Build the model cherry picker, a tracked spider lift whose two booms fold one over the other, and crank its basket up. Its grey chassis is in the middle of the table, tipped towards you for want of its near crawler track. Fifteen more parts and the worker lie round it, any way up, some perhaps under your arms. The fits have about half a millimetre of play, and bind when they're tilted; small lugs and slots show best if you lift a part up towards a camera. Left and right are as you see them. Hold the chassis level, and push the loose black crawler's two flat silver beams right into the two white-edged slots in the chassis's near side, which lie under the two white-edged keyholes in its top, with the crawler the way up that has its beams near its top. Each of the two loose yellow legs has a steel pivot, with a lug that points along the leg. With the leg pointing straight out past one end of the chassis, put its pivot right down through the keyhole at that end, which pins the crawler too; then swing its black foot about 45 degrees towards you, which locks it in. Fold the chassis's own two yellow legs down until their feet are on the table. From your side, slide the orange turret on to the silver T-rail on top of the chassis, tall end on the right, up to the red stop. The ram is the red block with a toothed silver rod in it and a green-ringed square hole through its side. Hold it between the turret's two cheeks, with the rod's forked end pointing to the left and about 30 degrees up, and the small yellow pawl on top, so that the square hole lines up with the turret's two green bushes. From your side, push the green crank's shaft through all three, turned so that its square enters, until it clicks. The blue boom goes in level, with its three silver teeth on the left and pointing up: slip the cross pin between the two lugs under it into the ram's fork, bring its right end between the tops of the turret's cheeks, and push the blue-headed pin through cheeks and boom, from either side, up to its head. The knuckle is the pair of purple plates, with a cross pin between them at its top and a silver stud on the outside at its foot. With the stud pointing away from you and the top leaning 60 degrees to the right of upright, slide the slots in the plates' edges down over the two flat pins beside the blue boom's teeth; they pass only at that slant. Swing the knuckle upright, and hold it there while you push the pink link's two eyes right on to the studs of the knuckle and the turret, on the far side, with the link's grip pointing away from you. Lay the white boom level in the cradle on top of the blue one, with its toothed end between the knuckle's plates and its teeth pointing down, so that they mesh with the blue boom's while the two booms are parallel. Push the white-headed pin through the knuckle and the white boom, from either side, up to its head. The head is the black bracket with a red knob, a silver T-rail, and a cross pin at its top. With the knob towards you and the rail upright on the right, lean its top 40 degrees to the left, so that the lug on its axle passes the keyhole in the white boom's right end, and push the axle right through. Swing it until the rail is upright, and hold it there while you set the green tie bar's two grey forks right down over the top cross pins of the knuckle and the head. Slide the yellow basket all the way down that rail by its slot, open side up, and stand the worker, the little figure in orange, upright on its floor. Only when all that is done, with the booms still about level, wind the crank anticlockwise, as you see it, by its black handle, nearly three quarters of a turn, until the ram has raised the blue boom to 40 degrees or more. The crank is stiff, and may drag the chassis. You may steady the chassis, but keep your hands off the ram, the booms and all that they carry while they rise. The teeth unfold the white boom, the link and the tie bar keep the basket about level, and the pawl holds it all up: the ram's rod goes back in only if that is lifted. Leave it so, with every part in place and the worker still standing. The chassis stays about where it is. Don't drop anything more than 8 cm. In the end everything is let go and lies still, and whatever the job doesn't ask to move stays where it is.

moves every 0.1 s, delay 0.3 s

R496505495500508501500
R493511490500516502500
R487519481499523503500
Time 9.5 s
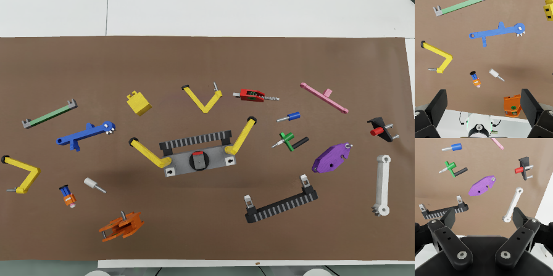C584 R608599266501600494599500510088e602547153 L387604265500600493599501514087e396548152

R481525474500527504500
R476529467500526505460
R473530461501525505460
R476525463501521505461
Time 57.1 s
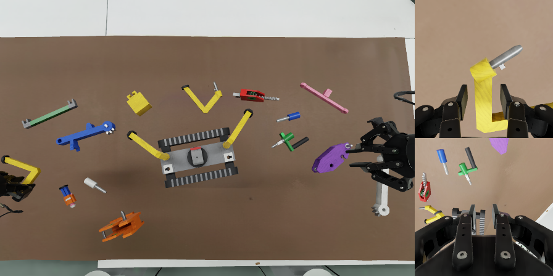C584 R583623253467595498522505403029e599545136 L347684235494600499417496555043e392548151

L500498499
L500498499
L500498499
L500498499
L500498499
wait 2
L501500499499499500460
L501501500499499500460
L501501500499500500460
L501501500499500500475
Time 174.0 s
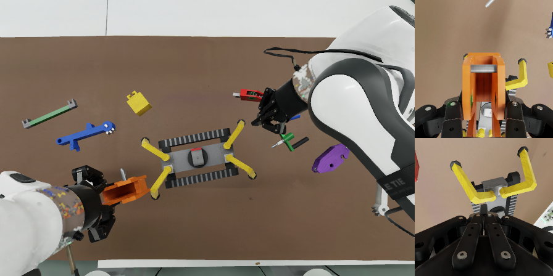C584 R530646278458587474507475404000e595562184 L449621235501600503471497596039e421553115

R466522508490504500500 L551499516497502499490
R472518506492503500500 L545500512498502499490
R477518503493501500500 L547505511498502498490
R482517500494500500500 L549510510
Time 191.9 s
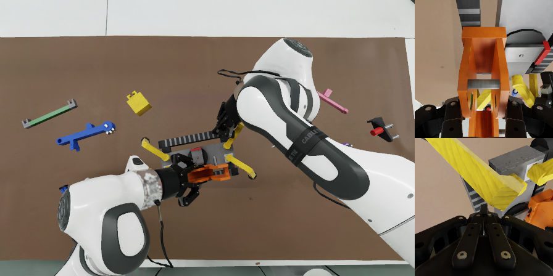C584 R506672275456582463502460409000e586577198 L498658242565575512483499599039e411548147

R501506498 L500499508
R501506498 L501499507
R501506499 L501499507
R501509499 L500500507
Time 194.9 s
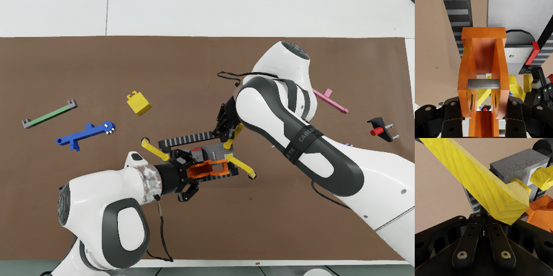C584 R507675274456581462503459409000e586578199 L497658246564575513482498598039e410549150

R501525500 L489490518503498498490
R501525500 L487489520503496497490
R501525500 L487488523505495496490
R501525500 L486488525506494496490
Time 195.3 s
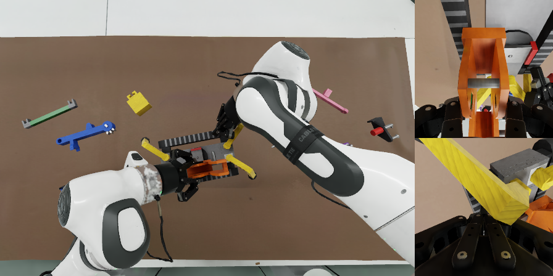C584 R507675274456581462503459409000e586578199 L497658246564576513483497598039e410549150

R501525500 L486489526508496498490
R501525500 L485490528508497499490
R501525500 L485490530507498500490
R501525500 L485490533506499501490
R501525500 L484490536504499501490
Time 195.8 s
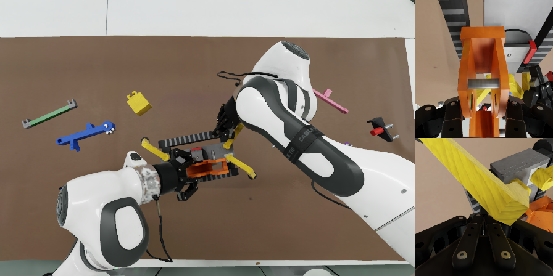C584 R507675274456581462503459409000e586578199 L497657246566574514483496598039e410549150

R501525500 L484490539502498501490
R501525500 L484490541501495500490
R501525500 L485490540500493499490
R501525499 L486490536501493499490
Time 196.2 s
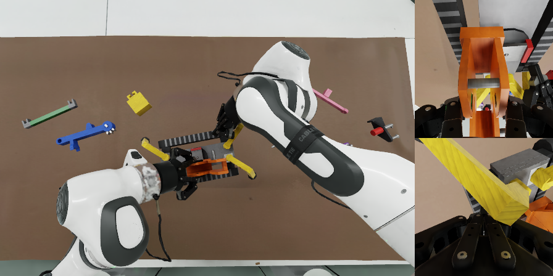C584 R507675274456581462503459409000e586578199 L496657248564575514485494599039e410549151

R501525499 L487490533503493498490
R501525499 L487490531504493498490
R501525499 L487490531504495498490
R501525499 L486490532504496498490
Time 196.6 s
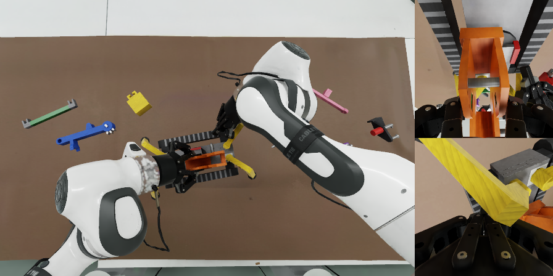C584 R506675274456581462502459409000e586578199 L495657252564575514483496599039e409550154

R501525499 L486490531504497498490
R501525499 L487490529504497498490
R501525499 L487490527504497498490
R501525499 L487490526504497499490
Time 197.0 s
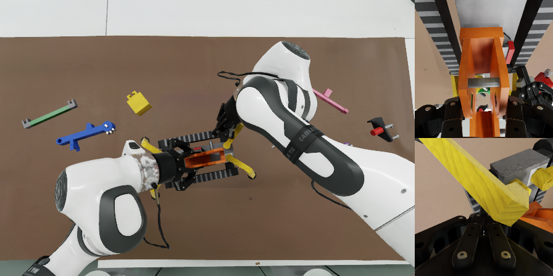C584 R506675274456581462502459409000e586578199 L495657253564575515482496598039e409550155

R501525499 L488490525504497499490
R501525499 L488490525504497499490
R501525499 L488490525504497499490
R501525499 L488490525504497499490
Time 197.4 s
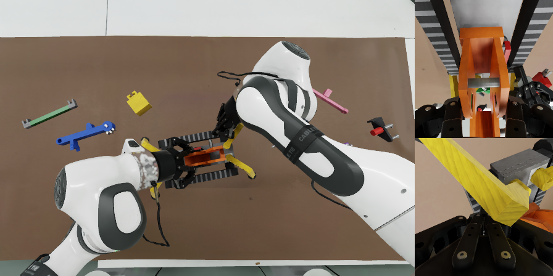C584 R506675274456581462502459409000e586578199 L495657254564575515482495598039e408550156

R501525499 L490489518506497501490
R501525499 L492488510508497503490
R501525499 L490486511508497503490
R501525499 L489485511507497503490
R501525499 L485486511507498500490
R501525499 L482487511507498497490
R501525499 L482490511507498496490
R501525499 L482493512507498496490
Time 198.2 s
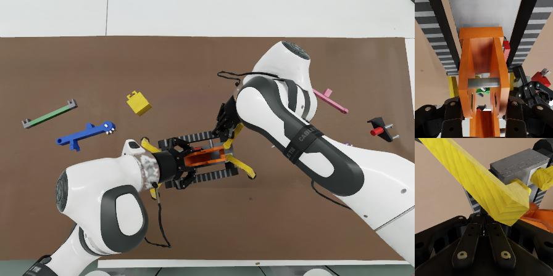C584 R506675274456581462503459409000e586578199 L495657254564575517482494598039e409550156

R501525499 L485494513506497499490
R501525499 L488495514504497503490
R501525499 L491494516504497506490
R501525499 L495493517503497508490
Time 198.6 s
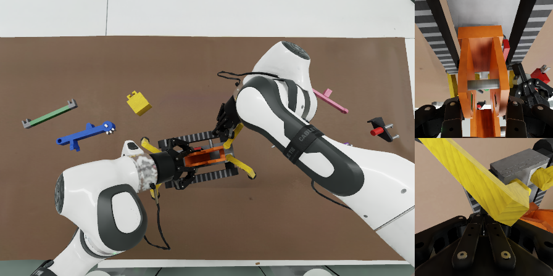C584 R506675274456581462503459409000e586578199 L495657254567572518482492598040e409550156

R501525499 L495490518504497507490
R501525499 L495487518504498505490
R501525499 L491485518506499500490
R501525499 L488483518506499496490
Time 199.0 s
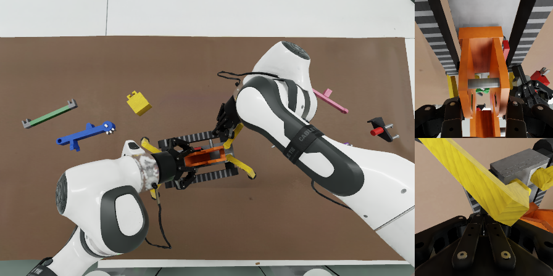C584 R506675274456581462503459409000e586578199 L495657254563576518481493598040e409550155

R501525499 L484484518507499494490
R501525499 L481485518507498493490
R501525499 L481488518506498496490
R501525499 L481491519505497499490
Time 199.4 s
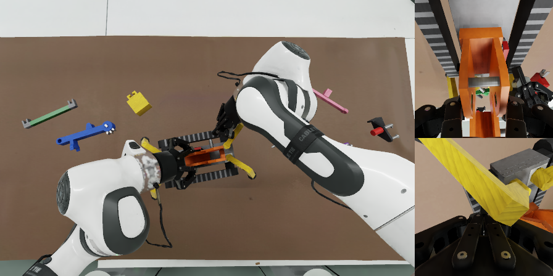C584 R506675274456581462503459409000e586578199 L495657254563575518482492598040e409550155

R501525499 L483493520504497503490
R501525499 L485494521504497505490
R501525499 L487495522503497506490
R502525499 L488494523504496504490
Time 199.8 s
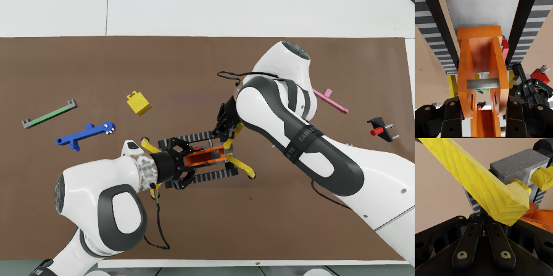C584 R506675274456581462503459409000e586578199 L495657254566573518482492598040e409550156

R502525499 L490492524504496502490
R502525499 L488490524505497500490
R502525499 L487489524505497499490
R502525499 L487489524505497499490
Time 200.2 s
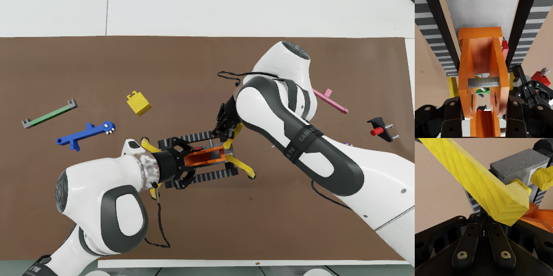C584 R506675274456581462503459409000e586578199 L495657254563576517483492598040e409550156

R502525499 L487489524505497499490
R502525499 L487489524505497499490
R502525499 L487489524505497499490
R502525499 L487489524505497499490
R502525499 L487489524505497499490
R502525499 L487489524505497499490
R502525499 L487489524505497499490
R502525499 L489489518506496499490
R502525499 L490488511506496499490
R502525499 L492487505507495499490
R502525499 L494487498507495500490
R502525499 L491485499507495501490
R502525499 L489484500506496501490
R503525499 L486486501506500501490
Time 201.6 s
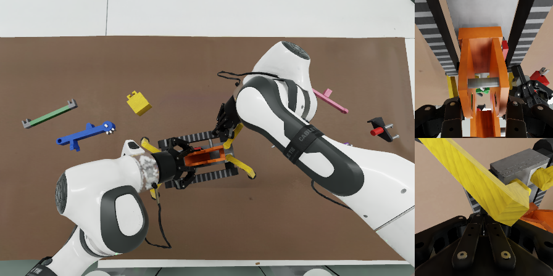C584 R506675274456581462503459409000e586578199 L495657254564575519481492598040e409550155

R504525500 L484488502506504501490
R504525500 L485491503506505502490
R504525500 L486495504505507502490
R504525500 L489496506505504502490
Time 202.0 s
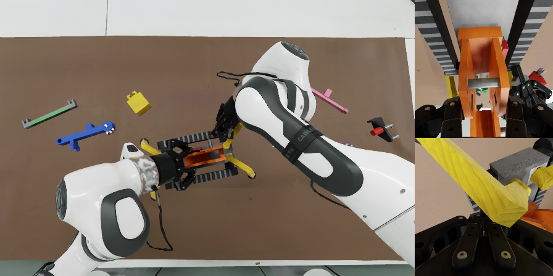C584 R506675274456581462503459409000e586579199 L495657254564574520479491597040e409550154

R504525500 L492497509505501502490
R504525500 L495495511505497502490
R504525500 L498493513505494501490
R504525500 L497489514505494501490
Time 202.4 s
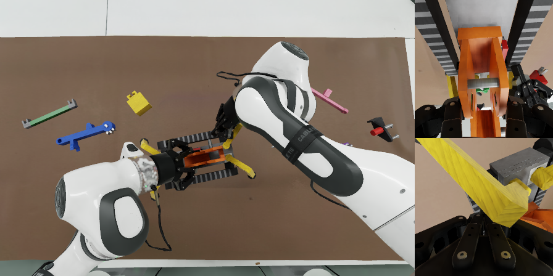C584 R506675274456581462503459409000e586579199 L495657254564574520480491598040e409550154

R504525500 L497486515505495501490
R504525500 L494484515505499501490
R504525500 L491481515505502501490
R504525500 L487483516505505501490
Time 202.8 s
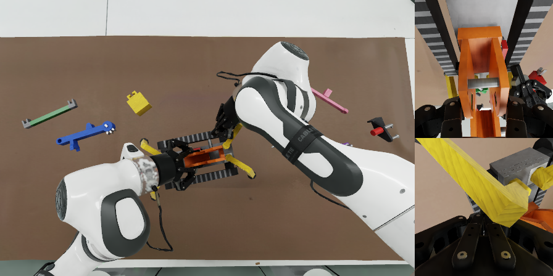C584 R506675274456581462503459409000e586579199 L495657254563575521479491597040e409550154

R504525500 L484484516505507501490
R504525500 L483488517505504501490
R505525500 L482491519506501501490
R505525500 L485494521506496501490
R505525500 L487496522506494501490
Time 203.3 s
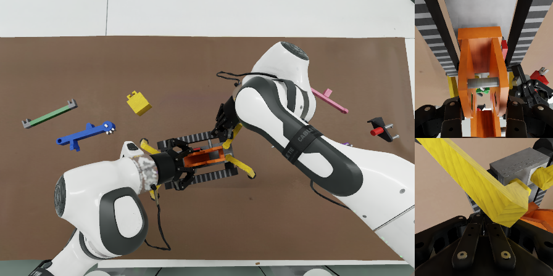C584 R505675274455581462503459409000e586579199 L494657254564575518482491598040e409550154

R505525500 L487496523506493501490
R505525500 L489494524506494501490
R505525500 L491493526506495501490
R505525500 L490491526506496501490
R505525500 L489490527506498501490
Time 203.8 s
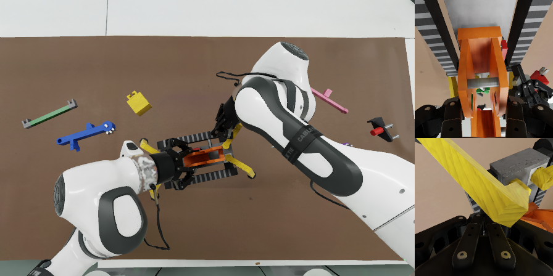C584 R505675274455581462503459409000e586579199 L494657254564575519482491598040e409550155

R505525500 L489490527506498501490
R505525500 L489490527506498501490
R505525500 L489490527506498501490
R505525500 L489490527506498501490
R505525500 L489490527506498501490
R505525500 L489490527506498501490
R505525500 L489490527506498501490
R505525500 L489490527506498501490
R505525500 L490489523506498501490
R505525500 L491488520507498500490
R505525500 L493487516508499500490
R505525500 L494486512509499500490
R505525500 L491484512510499500490
R505525500 L489482512510499501490
R505525500 L485484514506499501490
R505525500 L481487515502499500490
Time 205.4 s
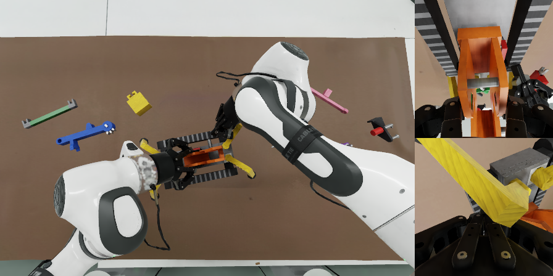C584 R505675274455581462503459409000e586579199 L494657254564574519482491598040e409550154

R505525500 L482492517501499500490
R505525500 L483496519499499499490
R505525500 L488498519502498500490
R505525500 L492499519505498501490
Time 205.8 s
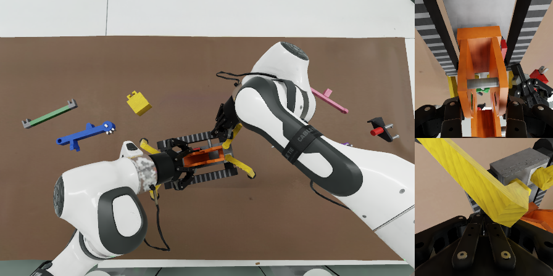C584 R505675274455581462503459409000e586579199 L494657254565574519482491598040e409550155

R505525500 L496496518509498502490
R505525500 L500493517512498502490
R505525500 L500489518511498502490
R505525500 L499484518511498502490
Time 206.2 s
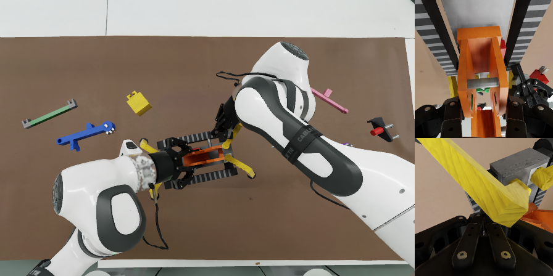C584 R505675274455581462503459409000e586579199 L494657254565574519483490598040e409550155

R505525500 L495482520506499500490
R505525500 L491480521501499499490
R505525500 L486482522499499499490
R505525500 L482484523496499498490
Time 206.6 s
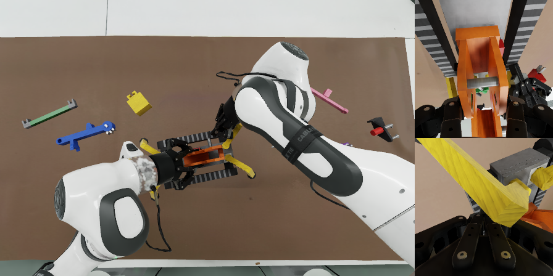C584 R505675274455581462503459409000e586579199 L494657255563574521482488598041e409550154

R505525500 L481488523500498498490
R505525500 L481493523503498499490
R505525500 L485496522509497500490
R506525500 L488498521512497501490
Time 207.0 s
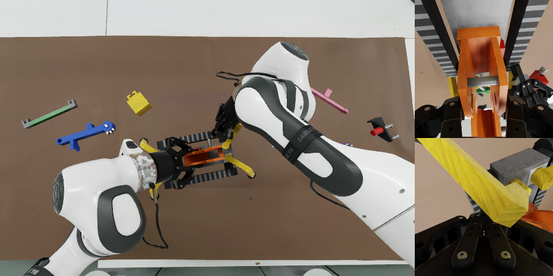C584 R505675274455581462503459409000e586579199 L494657255564575517483492598040e409550155

R506525500 L488498521512497501490
R506525500 L490496522509497502490
R506525500 L493493524508497502490
R506525500 L491492525506497501490
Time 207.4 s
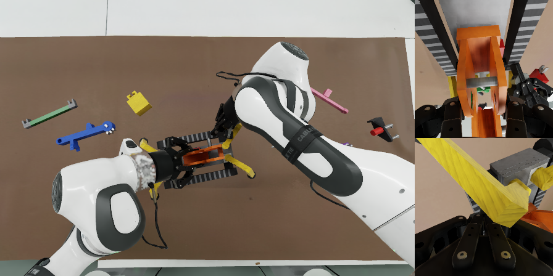C584 R505675274455581462503459409000e586579199 L494657255565574519484489598040e408550155

R506525500 L490490526504497501490
R506525500 L490490526504497501490
R506525500 L490490526504497501490
R506525500 L490490526504497500490
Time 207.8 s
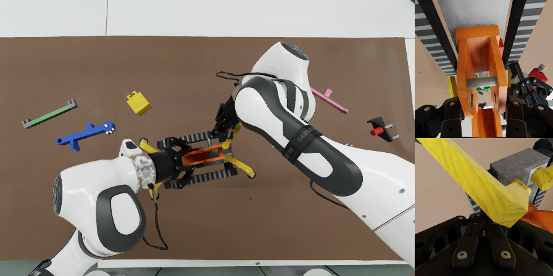C584 R505675274455581462503459409000e586579199 L494657255565574519483489598040e409550155

R506525500 L490490526505497500490
R506525500 L490490526505497500490
R506525500 L490490526505497500490
R506525500 L490490526505497500490
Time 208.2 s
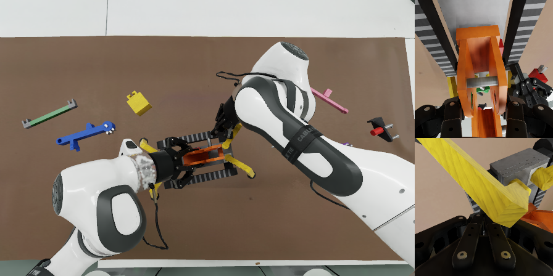C584 R505675274455581462503459409000e586579199 L494657255564574519484489598040e409550155

R506525500 L490490526505497500490
R506525500 L495495512502498500490
R506525500 L500500499500500500490
R506525500 L500500499500500500514
R506525500 L500500499500500500512
R506525500 L500500499500500500512
R506525500 L500500499500500500509
R506525500 L499502498
R506525500 L498504498
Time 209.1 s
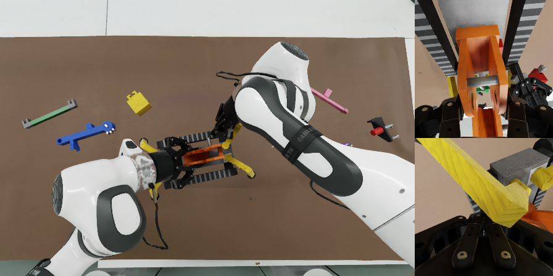C584 R505675274455581462503459409000e586579199 L494656255564574519484489598053e409550155

R506525500 L497504498
R506525500 L497504498
R506525500 L498504498
R506525500 L499503497
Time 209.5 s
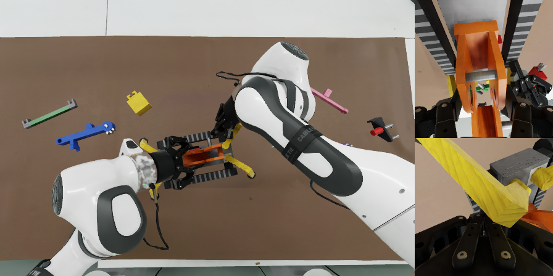C584 R505675274455581462503459409000e586579199 L494656255564574519484488598053e409550155

R506525500 L500502498
R506525500 L494494497
R506525500 L487486496
R504515500 L477473492
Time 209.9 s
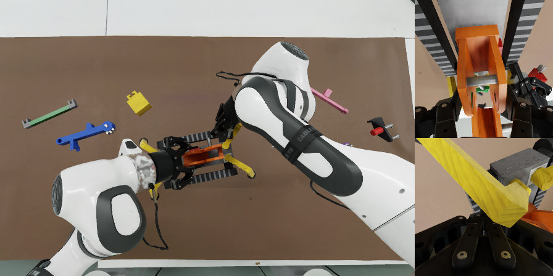C584 R505675274455581462503459409000e586579199 L494657255564574519484489598053e409549154

R503506499500500499500 L468462488
R502500500 L461458486500501502500
R502494500 L458458485500501505500
R501488500 L457462483500502507500
